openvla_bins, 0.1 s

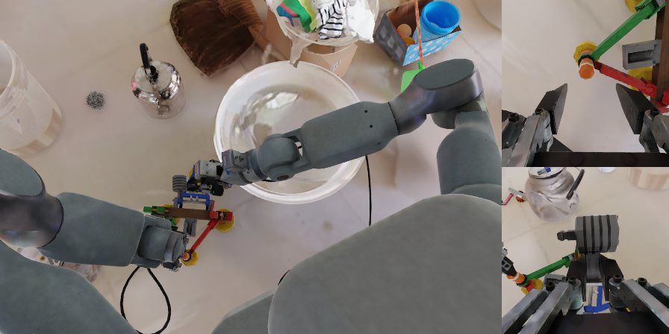R -167 54 957, -78 25 58, -8 -95 31, 15. L -185 236 978, 4 32 95, 23 -93 30, 54. Camera 1198, 0 -31 -95

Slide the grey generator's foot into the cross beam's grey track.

128 128 128 128 128 128 0 130 124 127 128 126 100 139
